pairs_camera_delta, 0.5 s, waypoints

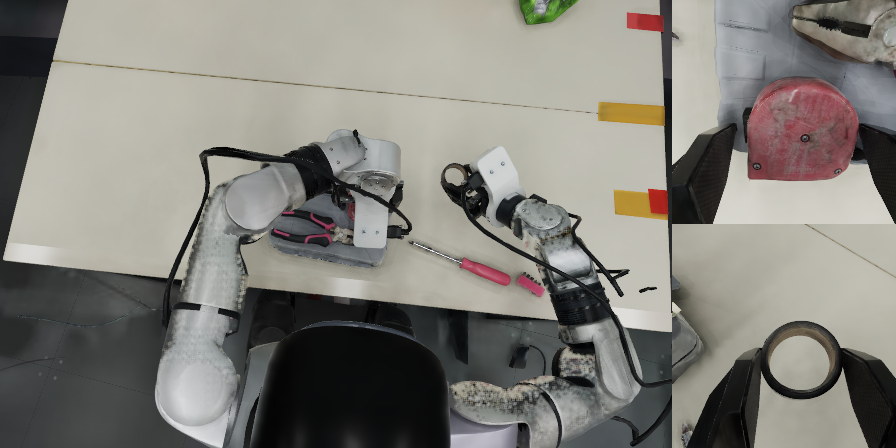R 195 -72 689, -47 -48 74, 81 -57 14, 42. L 47 -28 709, 0 28 96, -100 -4 1, 67. Camera 755, 1 -21 -98

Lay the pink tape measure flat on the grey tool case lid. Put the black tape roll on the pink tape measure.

R: position x=-3 y=-3 z=-23 rotation rx=-0.1 ry=+0.2 rz=-0.1 grip=-10 | L: position x=-9 y=-7 z=-24 rotation rx=+0.3 ry=-0.4 rz=+0.3 grip=-1
